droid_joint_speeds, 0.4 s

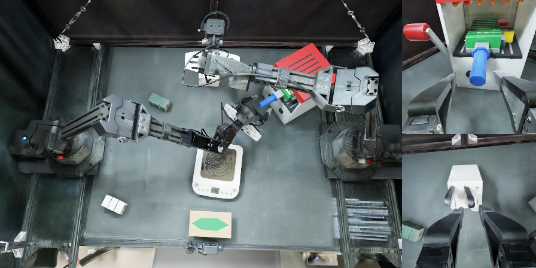R joints -14 27 -25 -32 82 84, 228 4 195, 54 -3 -84, -7 -100 -1, 20. L joints -2 44 -5 -68 -54 49, 136 -163 106, 70 -70 -14, -71 -71 -4, 52. Camera -250 27 990, 30 1 -95, 2 -100 0

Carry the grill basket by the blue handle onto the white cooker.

[0.00, 0.00, 0.00, 0.00, 0.00, 0.00, 0.71, -0.05, -0.05, -0.05, -0.32, 0.06, 1.34, 0.15]
